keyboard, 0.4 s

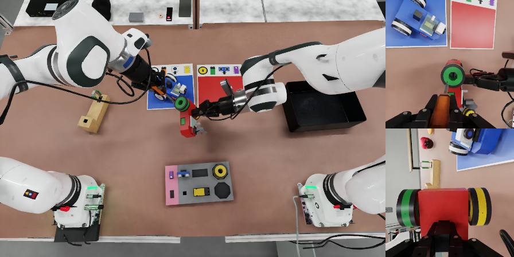R 0 771 367, -91 42 -2, 42 91 1, 19. L -126 615 383, 40 92 1, 92 -40 1, 21. Camera 936, -2 93 36, 100 2 0

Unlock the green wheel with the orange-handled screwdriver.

R> x19 L> a1 r1 x20
